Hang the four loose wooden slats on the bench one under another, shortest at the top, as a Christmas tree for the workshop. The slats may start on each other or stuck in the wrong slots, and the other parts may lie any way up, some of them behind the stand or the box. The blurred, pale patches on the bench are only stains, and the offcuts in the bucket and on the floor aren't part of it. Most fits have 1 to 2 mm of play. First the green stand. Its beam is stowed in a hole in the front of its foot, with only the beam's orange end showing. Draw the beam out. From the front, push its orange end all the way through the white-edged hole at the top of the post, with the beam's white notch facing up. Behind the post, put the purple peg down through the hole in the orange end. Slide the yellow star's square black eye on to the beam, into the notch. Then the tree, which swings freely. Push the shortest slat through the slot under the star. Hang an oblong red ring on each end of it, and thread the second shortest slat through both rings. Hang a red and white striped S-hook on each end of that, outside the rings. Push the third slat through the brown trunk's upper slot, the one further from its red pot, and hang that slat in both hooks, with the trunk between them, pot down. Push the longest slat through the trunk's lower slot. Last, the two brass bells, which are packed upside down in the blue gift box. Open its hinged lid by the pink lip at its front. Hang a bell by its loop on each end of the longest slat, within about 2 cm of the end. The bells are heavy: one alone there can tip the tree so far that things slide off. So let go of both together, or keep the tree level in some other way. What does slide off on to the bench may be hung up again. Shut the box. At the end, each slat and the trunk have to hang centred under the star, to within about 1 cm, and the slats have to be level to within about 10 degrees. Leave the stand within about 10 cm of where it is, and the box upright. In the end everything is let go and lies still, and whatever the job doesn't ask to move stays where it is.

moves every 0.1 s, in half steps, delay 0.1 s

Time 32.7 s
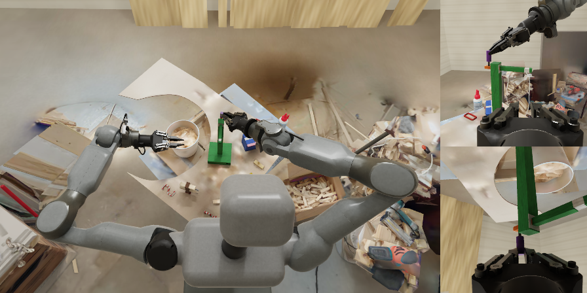C562 R501731417442545568424499435012e619667318 L461744388597524509509500400021e372714296

R502510499
R500506500
hold
hold
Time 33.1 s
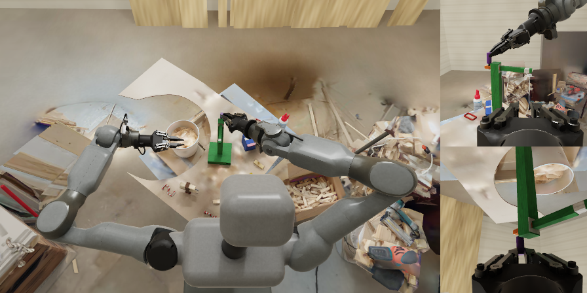C562 R501732417442545568424499435012e619667319 L461744388597524509509500400021e372715295

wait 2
R500504500 L528540487498494510518
R500508500 L556580474496486517518
R500508500499500498514 L576596454493486519513
R500506500499500498512 L580596452493488519500
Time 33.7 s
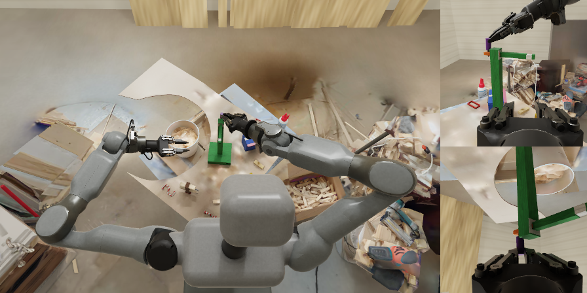C562 R501733417442545568424499435013e620667318 L469757385592534517519499402039e371717292

R513492487500500500510 L580592452494488521500
R525482474 L577596451493486519500
R538476461495496507500 L577596451493486519500
R546474456490494513500 L578598450491488521500
